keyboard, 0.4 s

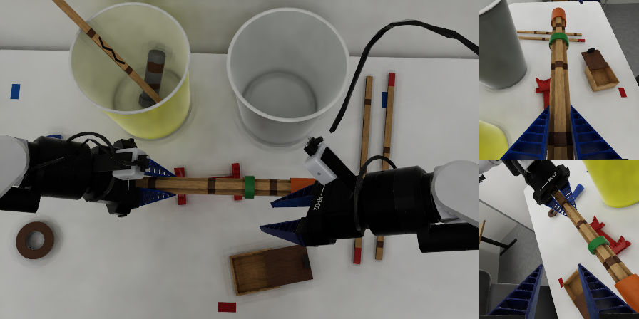R 49 786 106, -87 50 2, 34 57 75, 53. L -117 862 168, 82 57 -2, -2 0 -100, 28. Camera 1034, 0 97 24, 100 0 0

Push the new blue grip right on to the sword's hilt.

R> a51 f25 w37 i25 q16 l5 L> x16
